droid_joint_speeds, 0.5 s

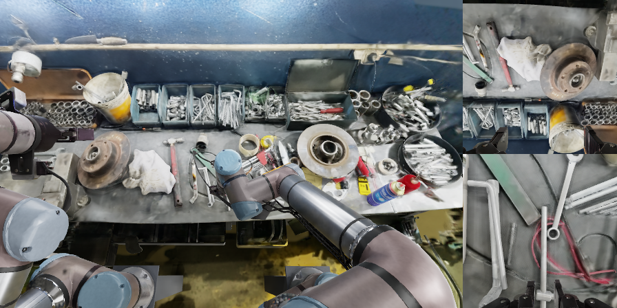R joints 114 -84 129 -135 -90 196, 334 -17 63, 0 0 -100, 14 -99 0, 25. L joints 73 -127 112 -102 -81 -16, 369 379 440, 50 2 -87, -3 100 0, 88. Camera 52 -14 973, 45 -2 -89, 0 -100 2

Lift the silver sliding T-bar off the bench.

[0.00, 0.14, 0.05, -0.19, 0.00, 0.00, 0.72, 0.00, 0.00, 0.00, 0.00, 0.00, 0.00, 0.00]
